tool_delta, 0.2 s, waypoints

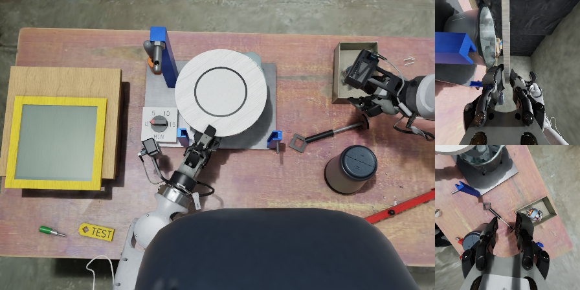R 301 859 265, -49 82 29, 52 0 86, 37. L -16 899 187, 47 2 88, -3 -100 4, 10. Camera 1067, 0 98 17, 100 0 0

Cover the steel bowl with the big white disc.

R500500500500500500501 L496491517498501501490
